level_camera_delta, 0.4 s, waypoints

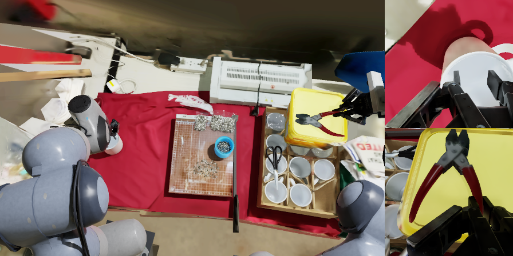R 516 970 439, -64 77 4, 4 -2 100, 13. L -334 1141 391, 0 100 0, 66 0 75, 41. Camera 1212, 0 93 37, 100 0 0

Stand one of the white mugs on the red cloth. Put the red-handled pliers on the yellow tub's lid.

R499501500501500499522 L500499500500499500474
